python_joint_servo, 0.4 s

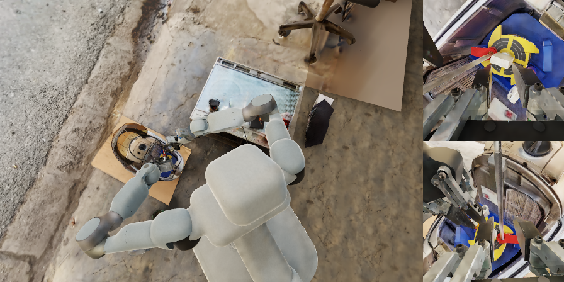R joints -6 68 -68 80 53 -13 -14, 425 186 217, 11 78 -62, 98 -17 -4, 24. L joints 14 -25 64 -107 7 27 27, 386 221 161, 33 -20 -92, -90 24 -37, 24. Camera 23 89 1531, 23 -13 -96, -49 -87 0
right.servo_j([-0.109, 1.178, -1.190, 1.402, 0.920, -0.224, -0.243])
right.gripper.move(0.024)
left.servo_j([0.248, -0.437, 1.121, -1.871, 0.128, 0.466, 0.477])
left.gripper.move(0.024)

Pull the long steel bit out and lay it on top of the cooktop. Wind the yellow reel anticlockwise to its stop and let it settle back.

left.servo_j([0.070, -0.454, 1.333, -1.873, 0.789, 0.057, 0.624])
left.gripper.move(0.023)
